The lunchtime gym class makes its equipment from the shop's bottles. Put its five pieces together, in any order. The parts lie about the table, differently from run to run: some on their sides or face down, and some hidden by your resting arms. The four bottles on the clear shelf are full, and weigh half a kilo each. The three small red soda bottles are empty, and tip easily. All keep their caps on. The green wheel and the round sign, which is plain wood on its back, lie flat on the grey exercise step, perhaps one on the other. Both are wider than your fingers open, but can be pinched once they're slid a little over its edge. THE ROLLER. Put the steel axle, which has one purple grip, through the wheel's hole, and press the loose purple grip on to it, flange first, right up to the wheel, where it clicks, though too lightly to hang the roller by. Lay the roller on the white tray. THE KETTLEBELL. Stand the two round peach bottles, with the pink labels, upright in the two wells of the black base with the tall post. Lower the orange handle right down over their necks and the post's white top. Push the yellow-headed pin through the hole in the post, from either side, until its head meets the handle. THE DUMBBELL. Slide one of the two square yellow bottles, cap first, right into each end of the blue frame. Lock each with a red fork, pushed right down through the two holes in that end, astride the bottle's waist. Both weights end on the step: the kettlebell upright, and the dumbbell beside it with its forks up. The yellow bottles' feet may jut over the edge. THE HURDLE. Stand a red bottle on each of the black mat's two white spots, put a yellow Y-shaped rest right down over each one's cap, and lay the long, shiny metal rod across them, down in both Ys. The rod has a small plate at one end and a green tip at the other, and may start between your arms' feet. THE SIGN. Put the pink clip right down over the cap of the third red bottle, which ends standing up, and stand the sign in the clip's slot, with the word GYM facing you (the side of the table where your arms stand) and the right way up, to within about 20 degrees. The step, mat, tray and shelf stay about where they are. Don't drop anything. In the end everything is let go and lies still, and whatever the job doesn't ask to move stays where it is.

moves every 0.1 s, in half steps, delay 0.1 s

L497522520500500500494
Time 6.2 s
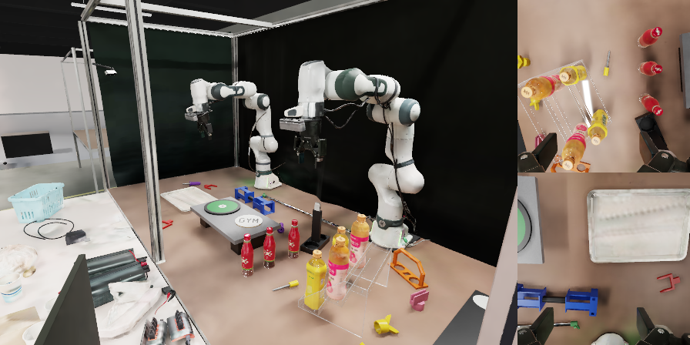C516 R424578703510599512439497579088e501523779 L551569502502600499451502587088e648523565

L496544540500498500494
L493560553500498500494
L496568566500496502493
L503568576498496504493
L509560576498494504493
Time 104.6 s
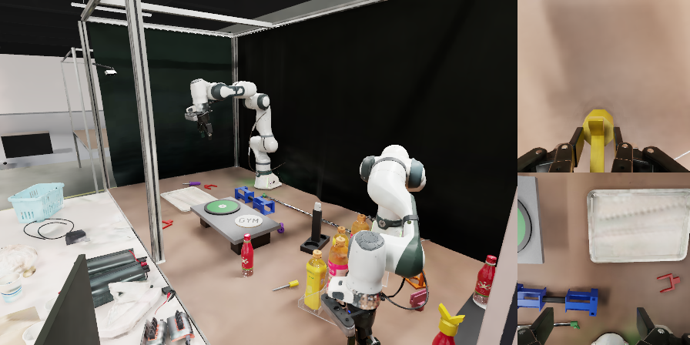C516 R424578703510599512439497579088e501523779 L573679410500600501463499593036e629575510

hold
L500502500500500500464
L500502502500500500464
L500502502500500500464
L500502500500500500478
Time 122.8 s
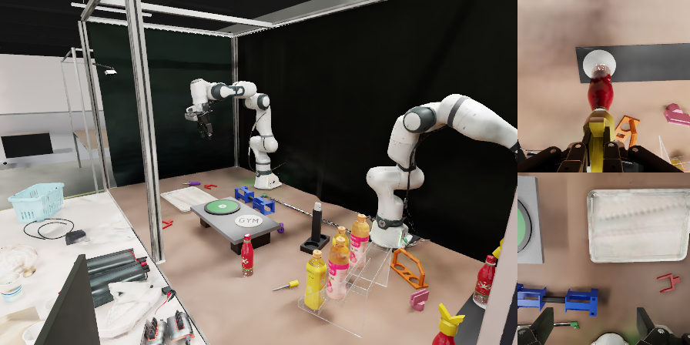C516 R424578703510599512439497579088e501523779 L714631466474592530422498438014e676528543

L496510506
L496510506
L494508508
L494504508
L495502510
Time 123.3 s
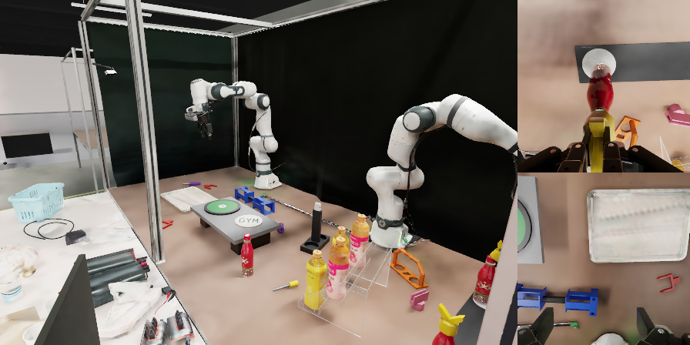C516 R424578703510599512439497579088e501523779 L713633467473591530422498438014e676528544

L495498510
L495498510
L495498510
L497500510496500492490
L496502508491500489490
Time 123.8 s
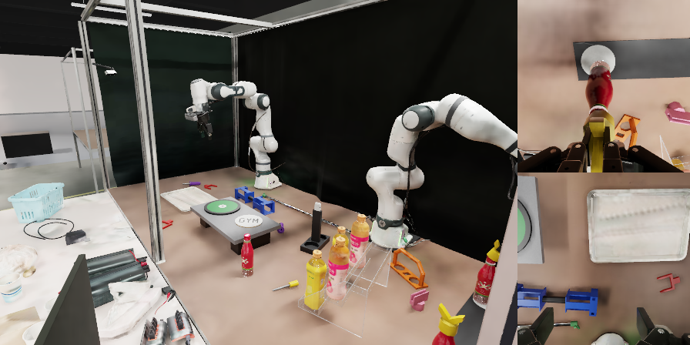C516 R424578703510599512439497579088e501523779 L711633469474592530422498438014e675527546

L496502508487500487490
L493500510483500487490
L493500512481500487490
L493502512481500487490
L493502510487500491490
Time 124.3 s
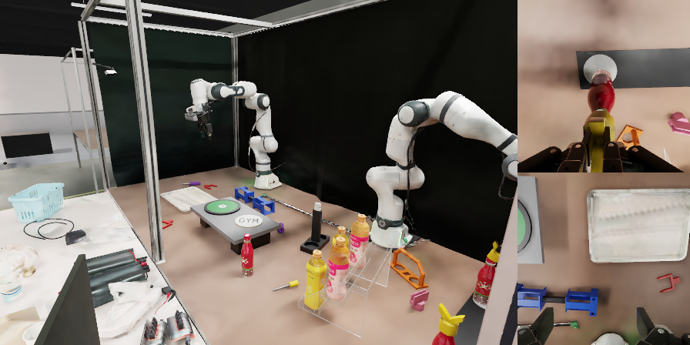C516 R424578703510599512439497579088e501523779 L711634469481596522422499438014e675524554

L494504508494500494490
L496504504
L502506500
L504502498
L506498496
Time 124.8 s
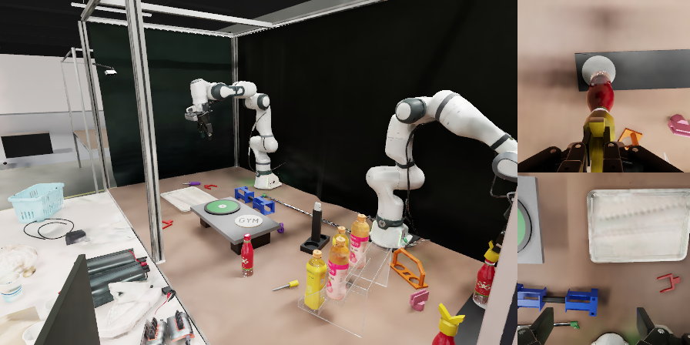C516 R424578703510599512439497579088e501523779 L710634471483597518422497438014e675522560

L506498496
L506496496
L506496496
L506496496
L506496496
L506496496
L506496496
L506496498
L506498498496500494490
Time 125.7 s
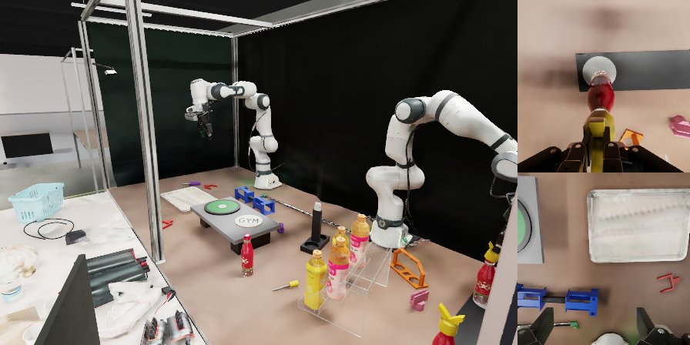C516 R424578703510599512439497579088e501523779 L710635470484597518422499438014e675522560

L506500500492500493490
L500500504487500491490
L495502510485500491490
L493502514484500493490
L491502517484500493490
